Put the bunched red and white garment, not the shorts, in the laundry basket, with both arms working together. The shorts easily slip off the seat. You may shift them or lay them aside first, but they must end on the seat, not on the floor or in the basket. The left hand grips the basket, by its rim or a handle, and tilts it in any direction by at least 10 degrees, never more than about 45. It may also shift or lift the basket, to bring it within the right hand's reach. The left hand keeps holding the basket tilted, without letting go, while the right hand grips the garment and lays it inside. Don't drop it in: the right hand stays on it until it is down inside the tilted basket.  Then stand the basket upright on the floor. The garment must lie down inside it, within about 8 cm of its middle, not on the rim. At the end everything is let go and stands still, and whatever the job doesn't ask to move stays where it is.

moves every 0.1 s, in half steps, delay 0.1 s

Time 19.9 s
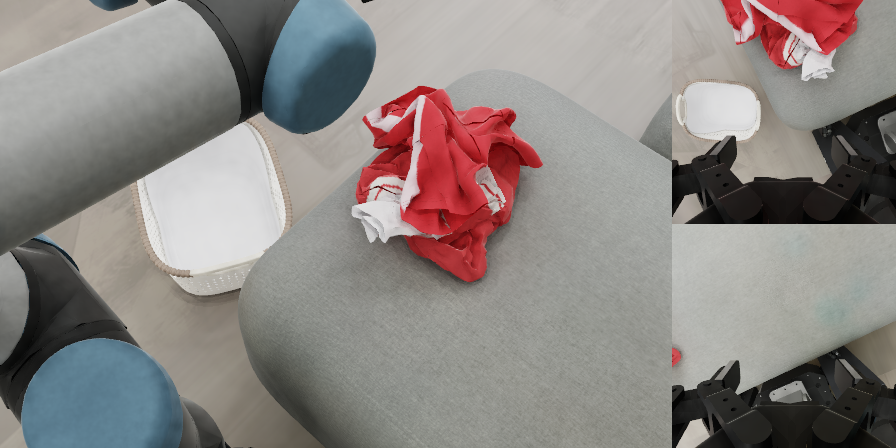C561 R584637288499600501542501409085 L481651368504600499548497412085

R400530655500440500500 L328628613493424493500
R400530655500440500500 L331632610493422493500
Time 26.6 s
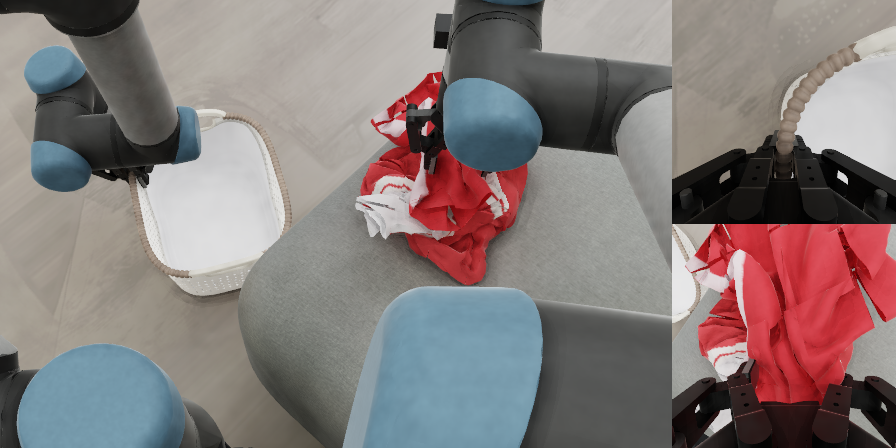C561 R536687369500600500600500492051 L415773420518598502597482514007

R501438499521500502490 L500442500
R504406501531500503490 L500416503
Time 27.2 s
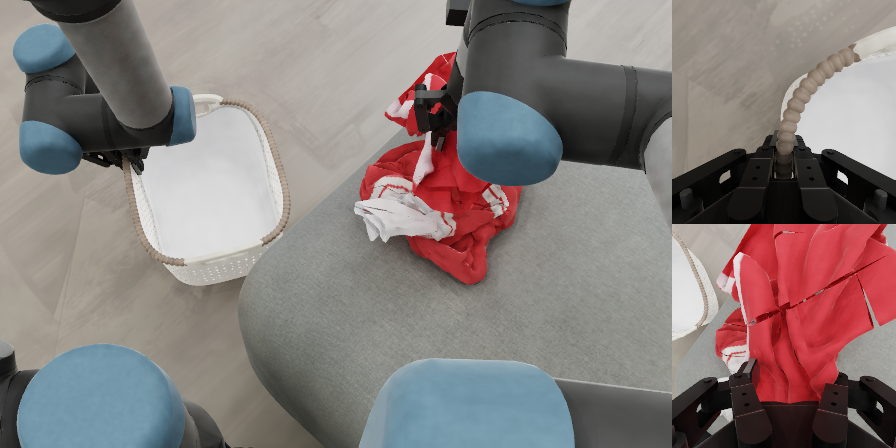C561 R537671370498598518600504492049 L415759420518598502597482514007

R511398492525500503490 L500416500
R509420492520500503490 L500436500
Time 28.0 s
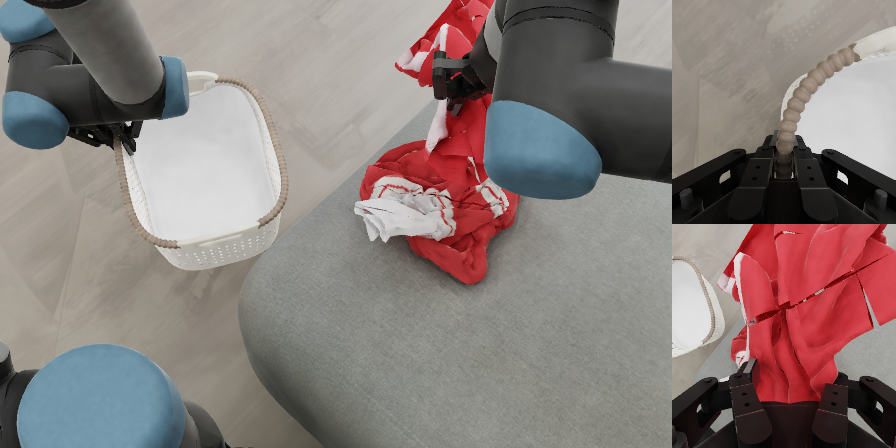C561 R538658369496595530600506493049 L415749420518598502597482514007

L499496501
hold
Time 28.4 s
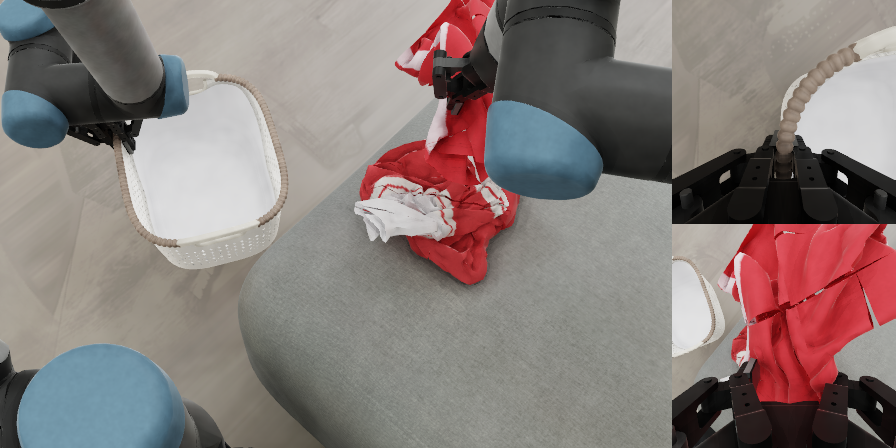C561 R538657368496595530600506493049 L415748420518598502597482514007

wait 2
R510504487500506500490 L506484494503496503493
R519508473501510499490 L513466490504492507493
R542516446503522500490 L524430482510482513493
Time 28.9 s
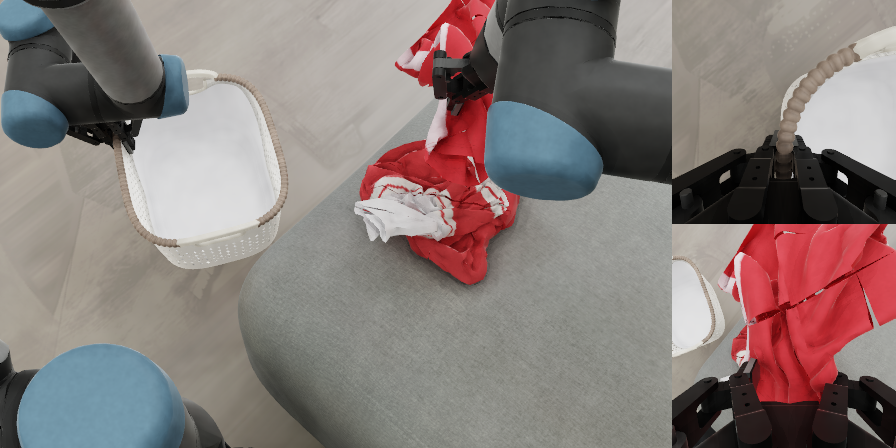C561 R538658368496595530599507492049 L415747419517598503597482515007

R561522422503532500490 L537398475512474519493
R584530391504544501490 L550366466518464524493
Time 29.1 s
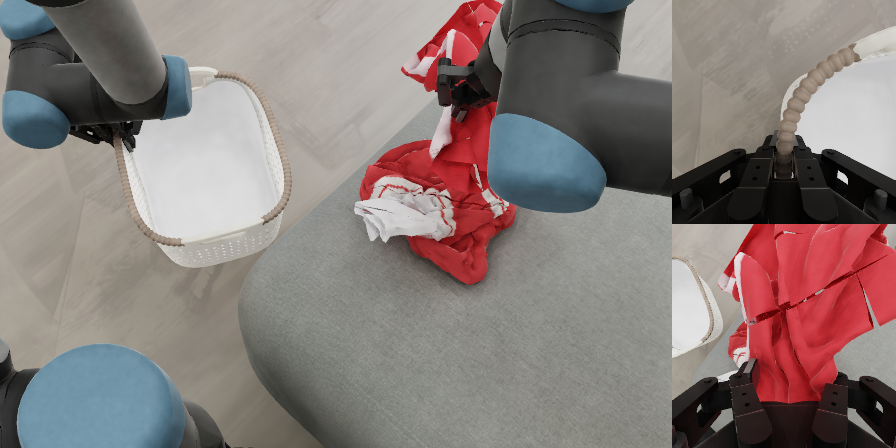C561 R542659363498595531599507485049 L417741418513599506597486520007

R600534367504554501490 L559342460521458527493
R613540349506560500490 L566334456523456530493
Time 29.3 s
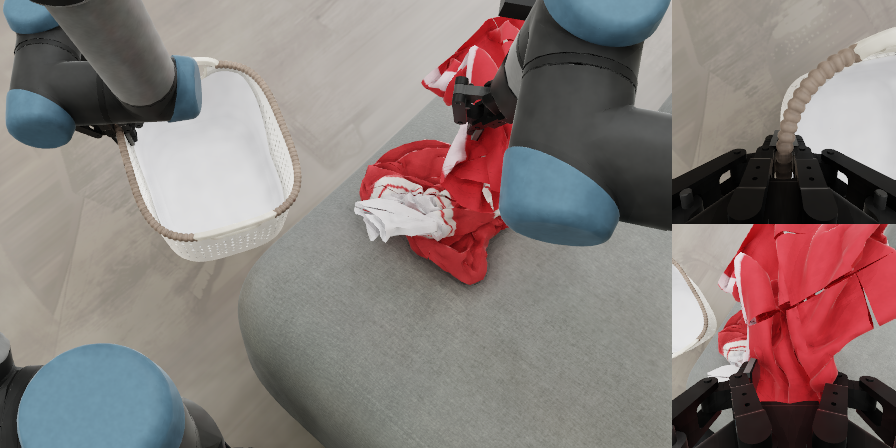C561 R546660357500595531597507478049 L420734416508599509596490525007

R620542340506564500490 L567332455523456530493
R623548334506568500490 L563350459521460527493
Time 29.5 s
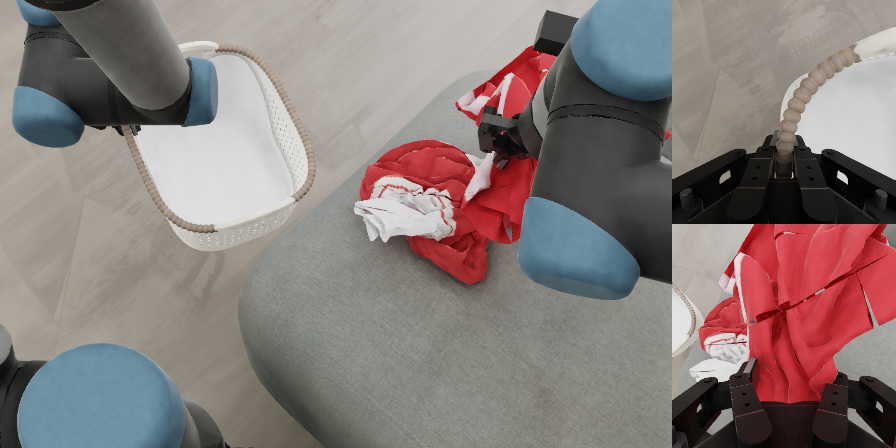C561 R553663348504595532594508466049 L424724414501599514594495534007

R623552331506572500490 L557368461518464524493
R615564342504564499490 L546398470514472517493
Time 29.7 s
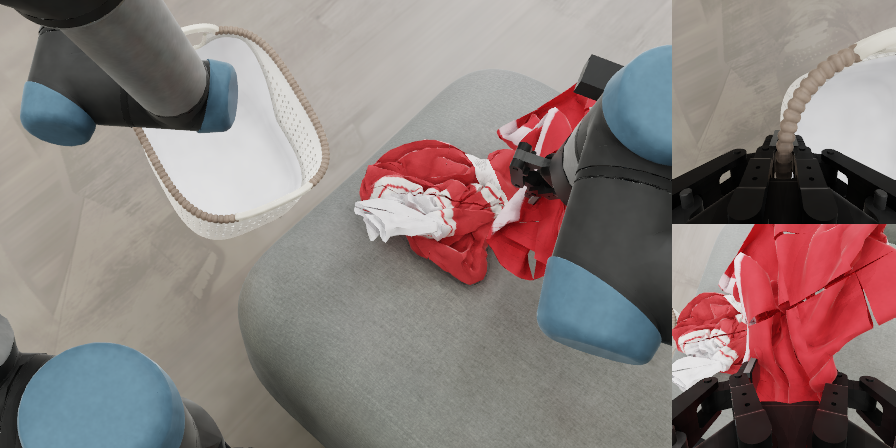C561 R562667335509594532586508450049 L428713411492598519590499543007

R606576353503556500490 L534422475511478514493
R581594386503538500490 L521450485507486510493
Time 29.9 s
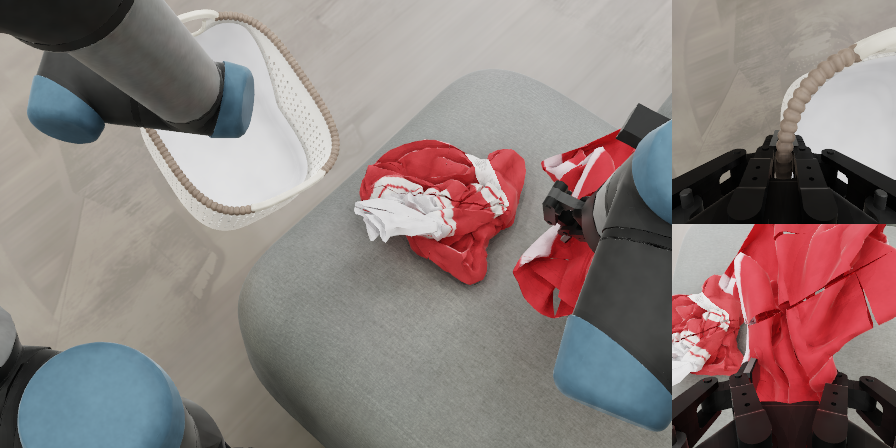C561 R569671326513594531579509440049 L431708409488597521588501547007

R561608413503524500490 L514472492503492506493
R541604441501514499490 L507486496
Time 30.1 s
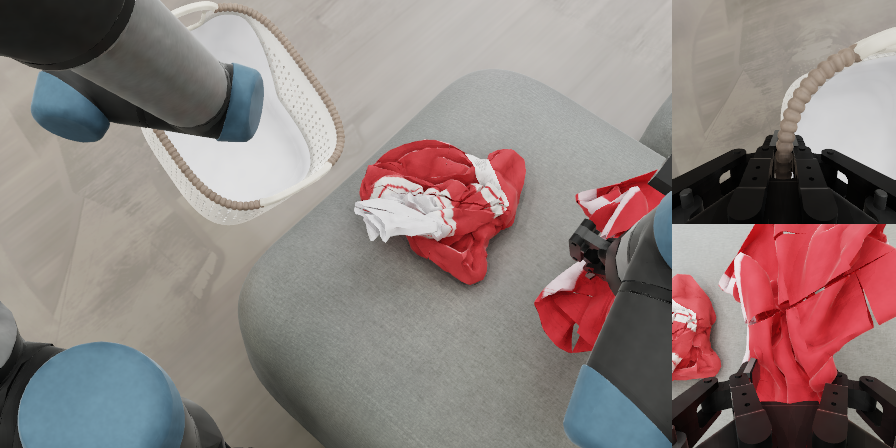C561 R572676322515594531576509436049 L431706408486597522587501549007

R526598461500508500490 L504494499
R516586476 L503498500
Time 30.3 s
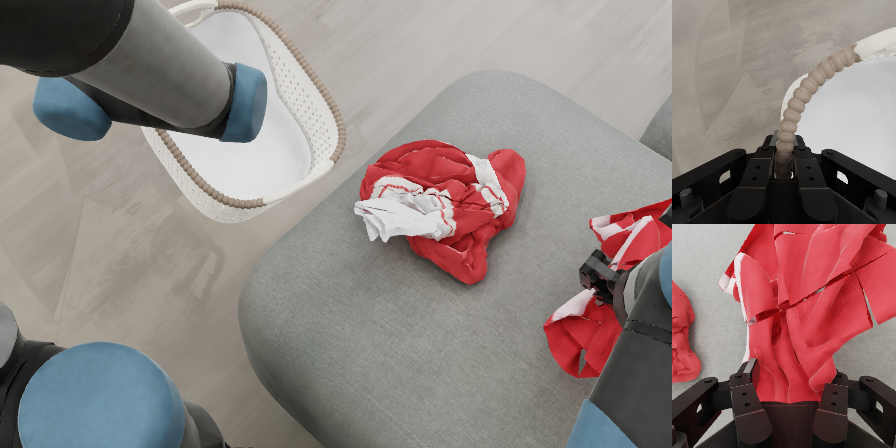C561 R574682318516594531575509434049 L432705408486597521587502550007

R509578486
R504566493
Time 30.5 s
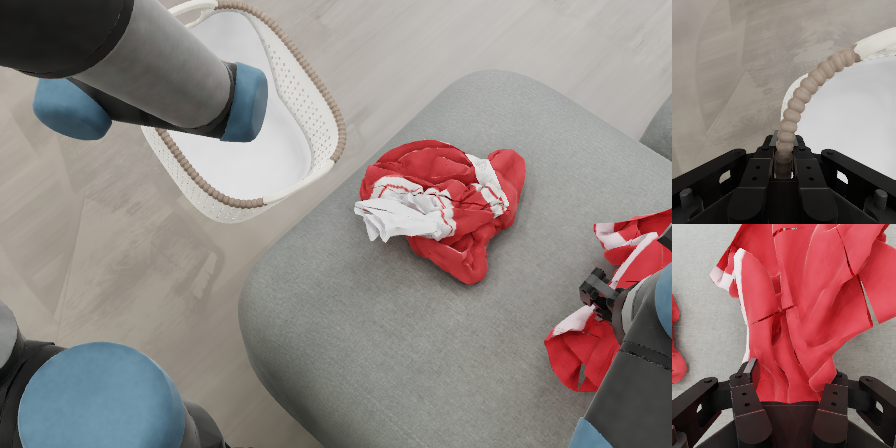C561 R575687317516594531574509433049 L432705408486597521587502550007

R503558497
R501542499500500500536
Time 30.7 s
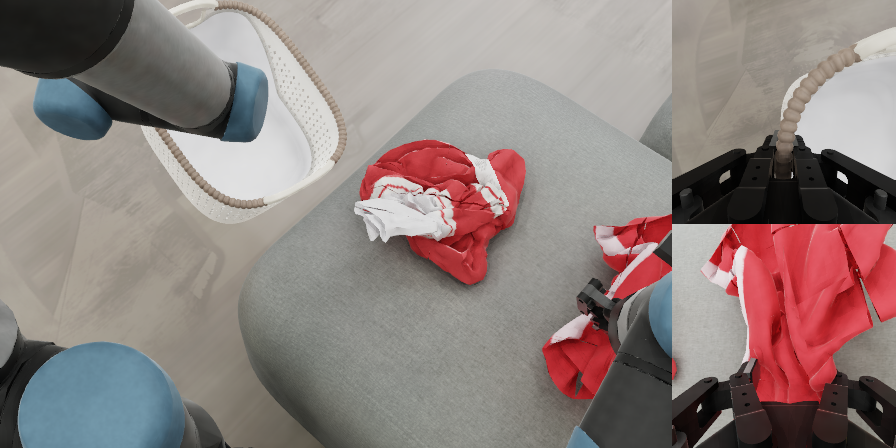C561 R575691317516594530574509433049 L432705408485597521587502550007

R501528499500500500536
R501518499500500500536
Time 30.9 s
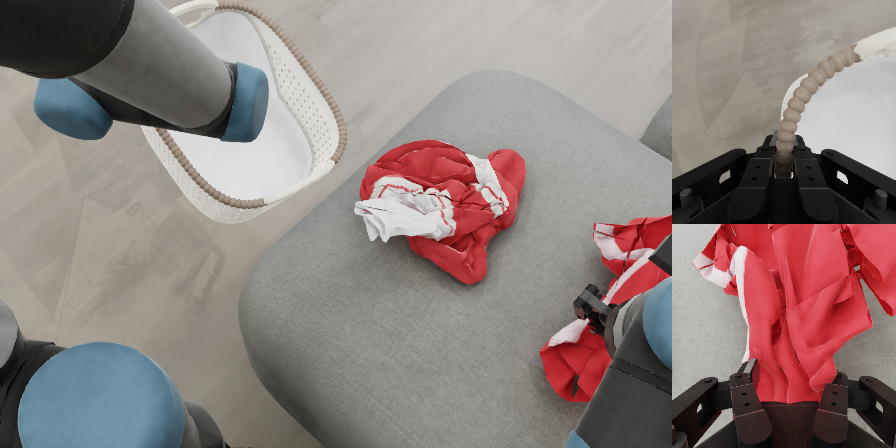C561 R575693317516594531574509433050 L432705408486597521587502550007

R501510499500500500536
R500506500500500500534
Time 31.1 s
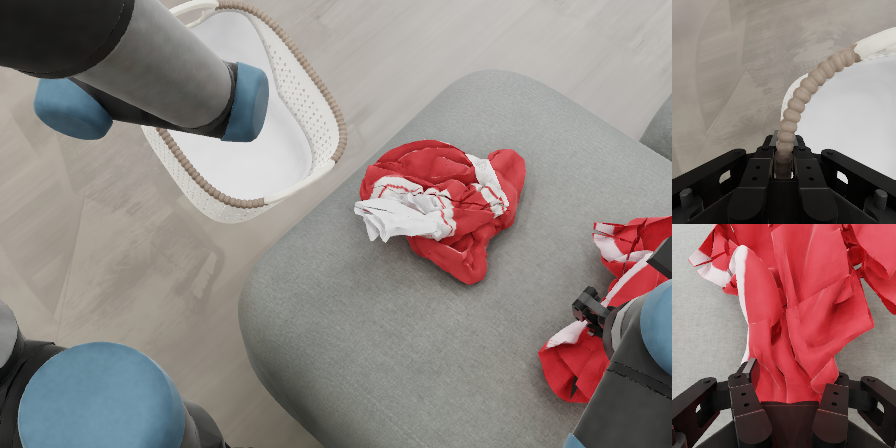C561 R575693317516594531574509433066 L432705408486597521587502550007

R500504500500500500519
hold
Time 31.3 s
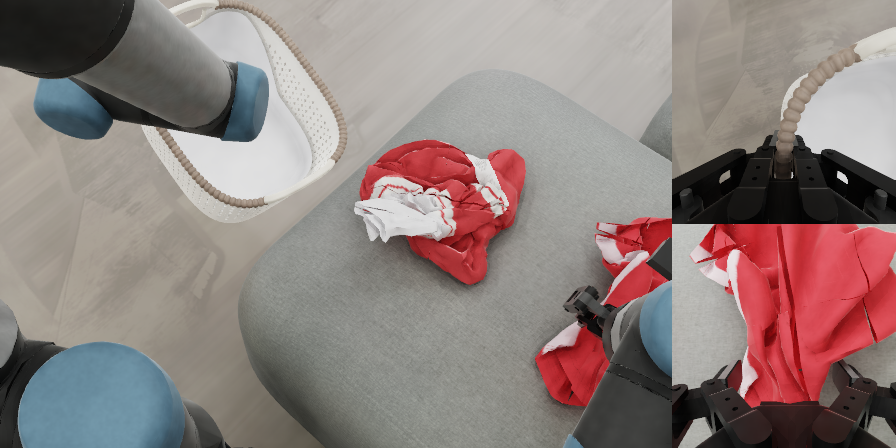C561 R575694317516594531574509433085 L432705408486597521587502550007

hold
hold
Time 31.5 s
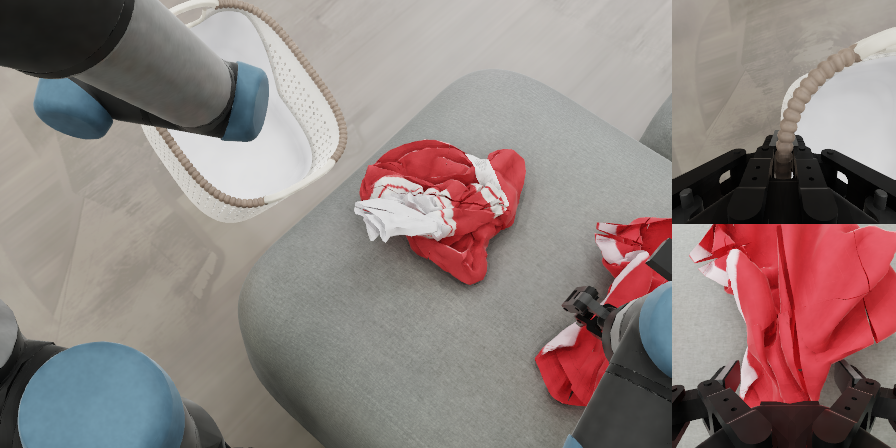C561 R575694317516594531574509433085 L432705408486597521587502550007

hold
hold
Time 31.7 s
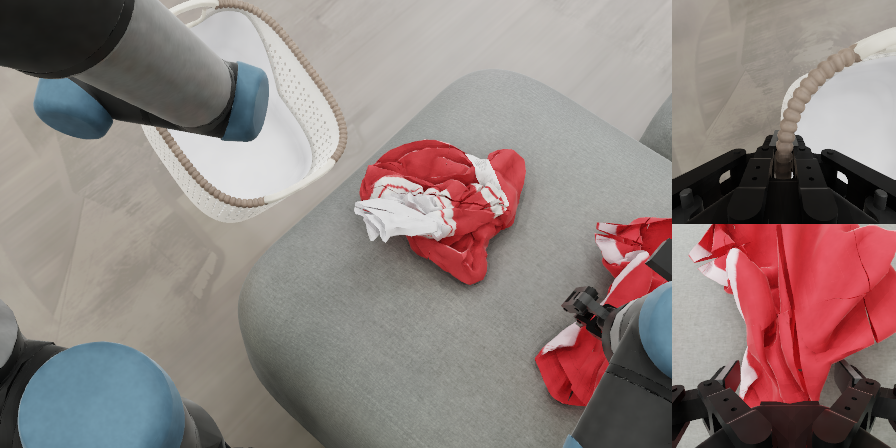C561 R575694317516594531574509433085 L432705408486597521587502550007

hold
hold
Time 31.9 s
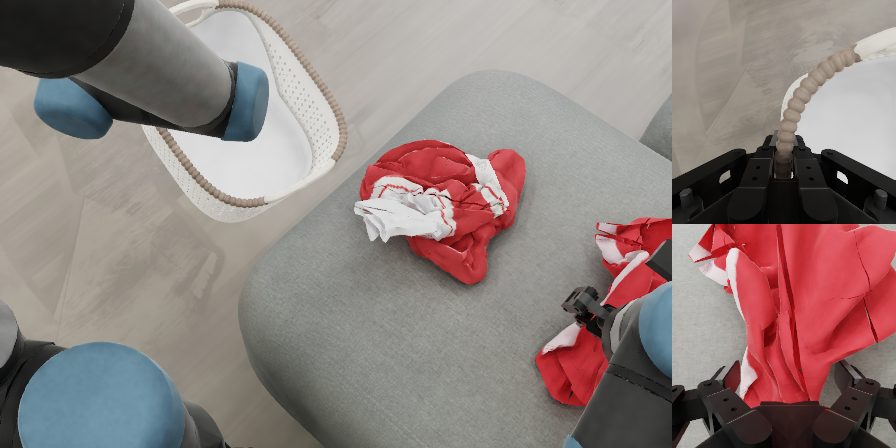C561 R575694317516594531574509433085 L432705408486597521587502550007

hold
hold
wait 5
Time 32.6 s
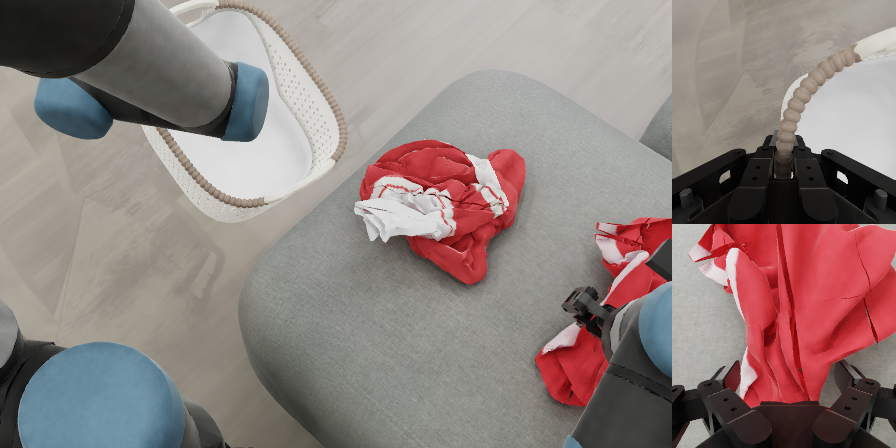C561 R575694317516594531574509433085 L432705408486597521587502550007

hold
hold
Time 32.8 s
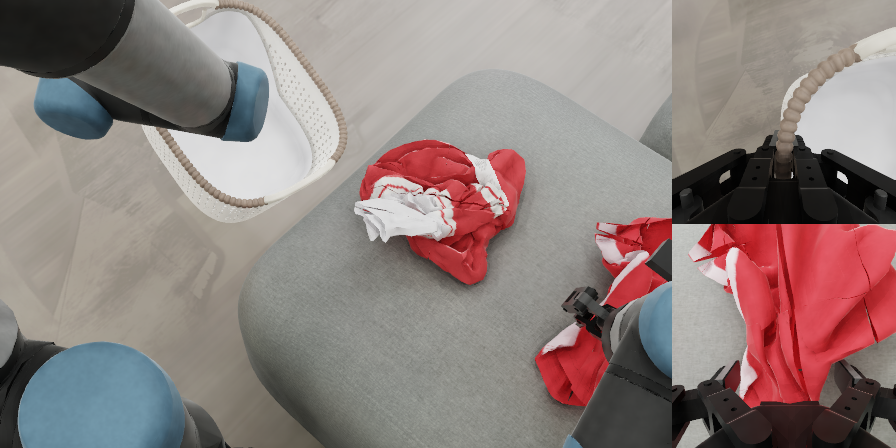C561 R575694317516594531574509433085 L432705408486597521587502550007

hold
hold
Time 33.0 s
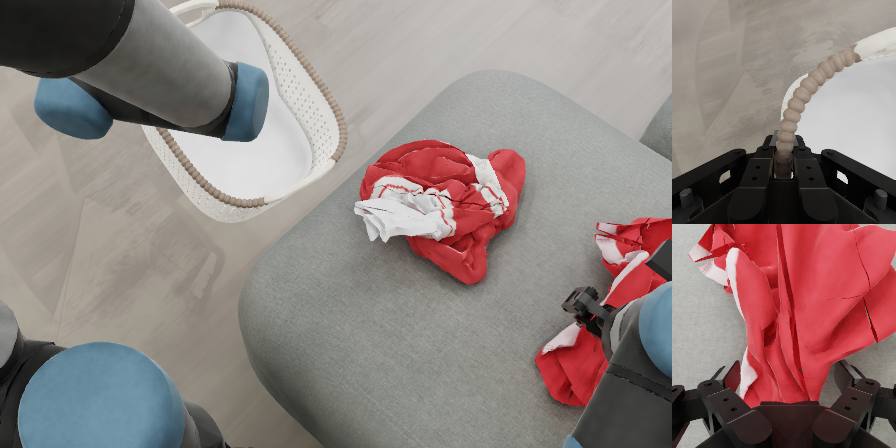C561 R575693317516594531574509433085 L432705408486597521587502550007

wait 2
R499486496
R496470490
R493454484
R490444481
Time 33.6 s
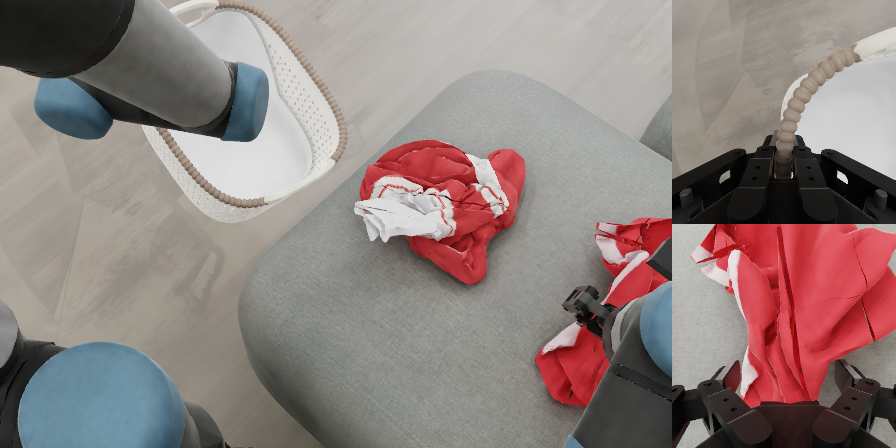C561 R575692316516594531574509433085 L432705408486597521587502550007

R489432477
R486422474
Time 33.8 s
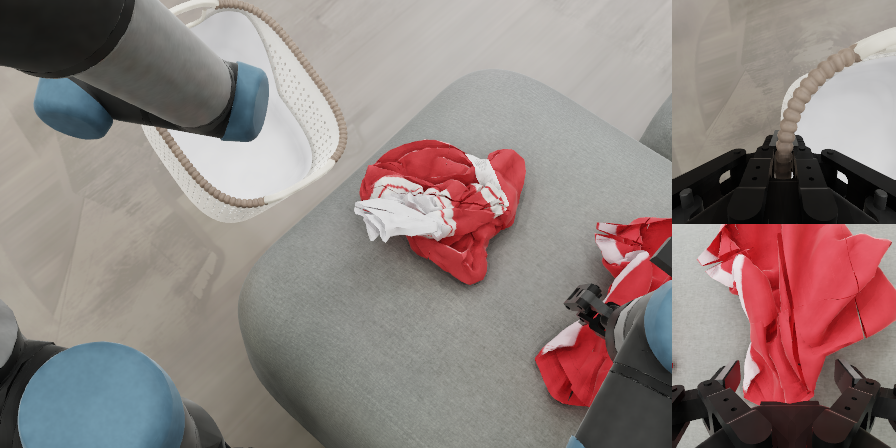C561 R574688315516594531574509433085 L432705408486597521587502550007

R481410474
R474398475
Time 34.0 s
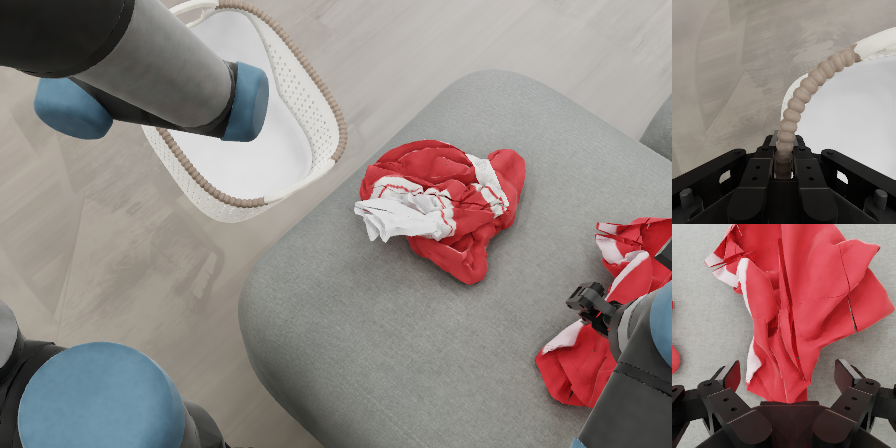C561 R573683313516594531574509433085 L432705408486597521587502550007

R453408495498510507500
R436422514498520513500
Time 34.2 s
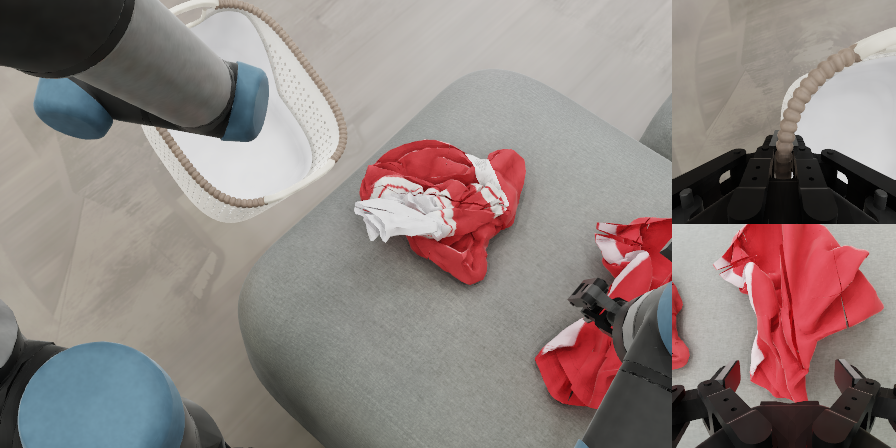C561 R571676312516594530573510432085 L432705408486597521587502550007

R406444549495534521500
R380464577494546528500
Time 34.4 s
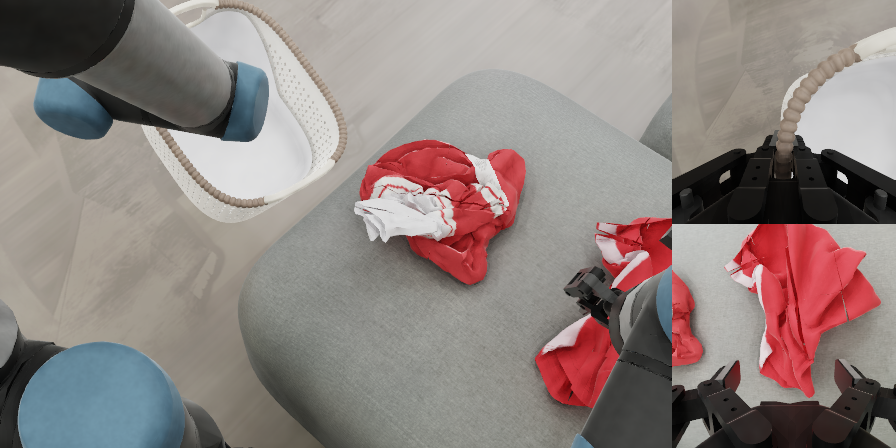C561 R568673313514595529570511430085 L432705408486597521587502550007

R358478601494556534500
R342488616492560538500
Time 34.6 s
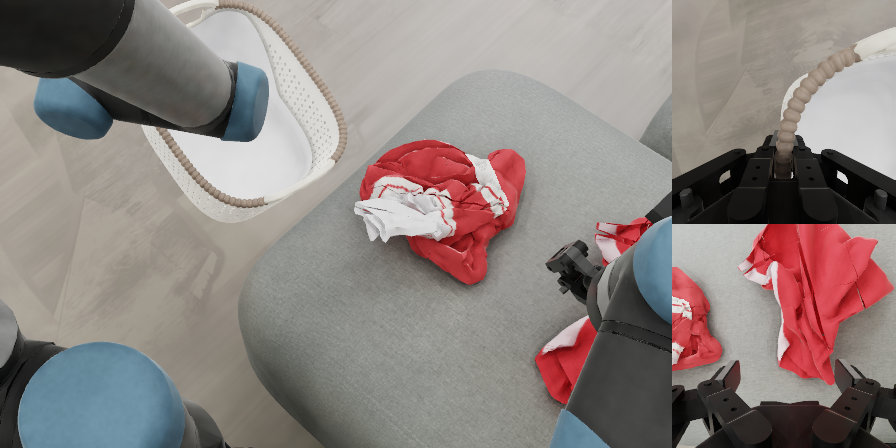C561 R560671318511596527562515423085 L432705408486597521587502550007

R334496624492564541500
R329498628492564541500
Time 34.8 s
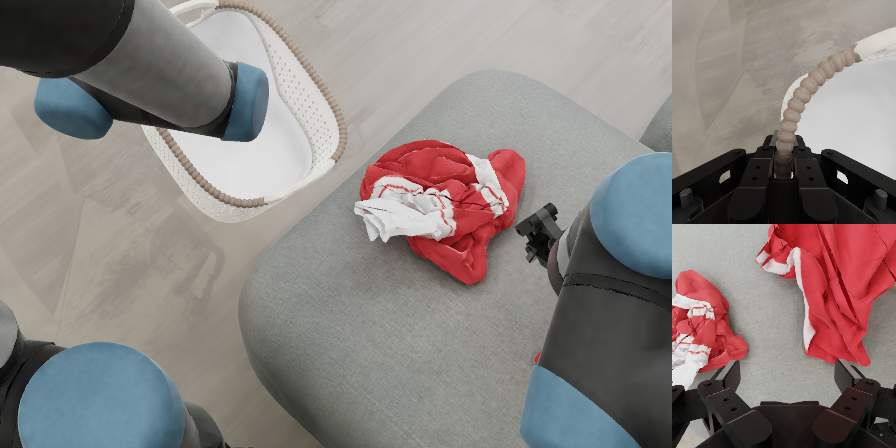C561 R551670325507597524550518415085 L432705408486597521587502550007

R336504624492564541500
R344506617492562538500
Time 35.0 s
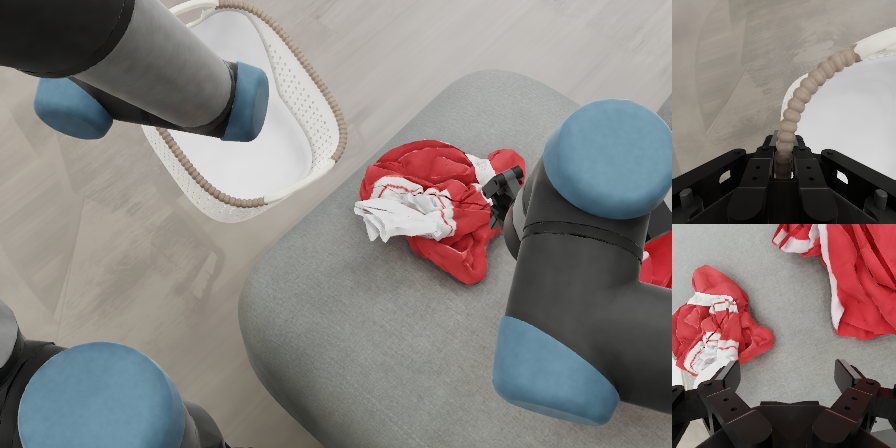C561 R541670333501597523536521409085 L432705408486597521587502550007

R368514599492554535500
R390520584492548530500
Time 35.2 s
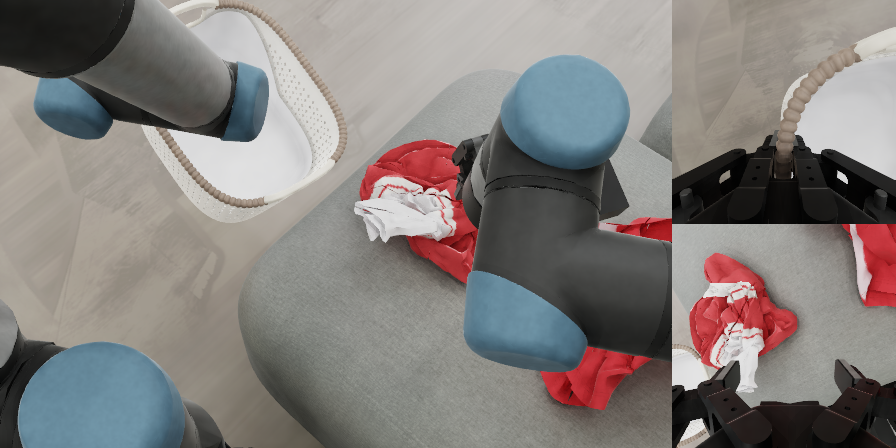C561 R532670340496598521522522405085 L432705408486597521587502550007

R411538569494534523500
R428552561497522514500
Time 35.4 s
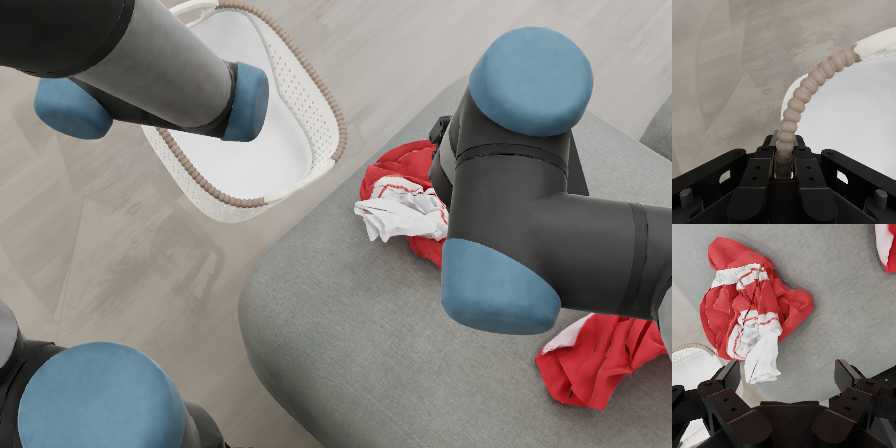C561 R525671345492598521512521403085 L432705408486597521587502550007

R447556546497512508500
R464556535499506504500
